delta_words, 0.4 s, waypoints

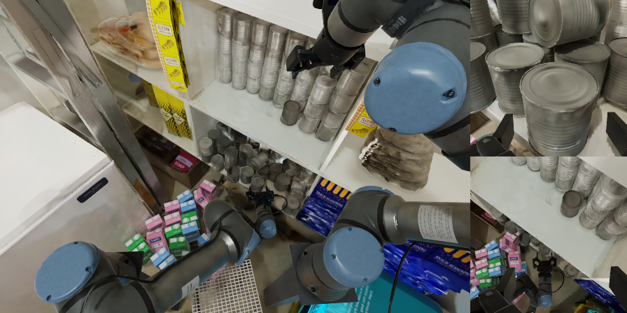R 198 344 486, 0 88 48, 100 -3 5, 88. L 172 1184 620, -6 37 93, 100 0 7, 88. Camera 767, 3 82 57, 100 -4 0

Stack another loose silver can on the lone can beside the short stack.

L left 3 down 11 away 29 tipaway 0
